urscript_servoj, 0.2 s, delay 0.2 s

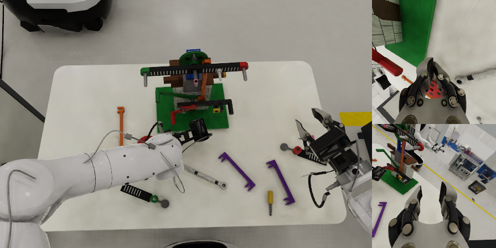R joints -56 3 24 -130 -38 25 -15, 443 -255 291, 90 44 -5, 42 -81 42, 41. L joints 5 -68 32 -87 29 11 -45, 502 77 25, 49 -9 -87, -85 -27 -45, 0. Camera 186 53 897, 39 -2 -92, -6 -100 0
servoj([-0.9810, 0.0439, 0.4233, -2.2669, -0.6654, 0.4365, -0.2596]) # right
rq_move(173) # right
servoj([0.0912, -1.1945, 0.5586, -1.5217, 0.5066, 0.1966, -0.7799]) # left
rq_move(255) # left

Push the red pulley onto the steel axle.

servoj([-0.9948, 0.0801, 0.3847, -2.1280, -0.4437, 0.2084, -0.4696]) # right
rq_move(172) # right
servoj([0.1094, -1.1975, 0.5685, -1.5017, 0.5188, 0.2005, -0.7611]) # left
